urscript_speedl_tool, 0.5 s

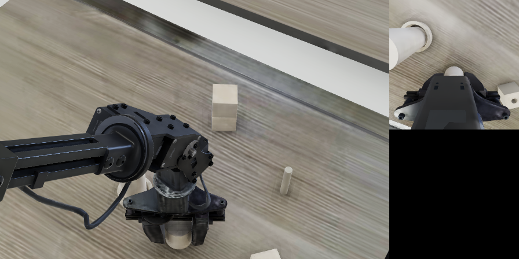R -17 559 293, 1 100 -1, 100 -1 -2, 28. Camera 592, 0 80 61, 100 0 0

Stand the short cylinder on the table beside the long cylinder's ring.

speedl(in_tool([-0.008, 0.007, 0.016, 0.00, 0.00, 0.00]), a=5)
rq_move(161)
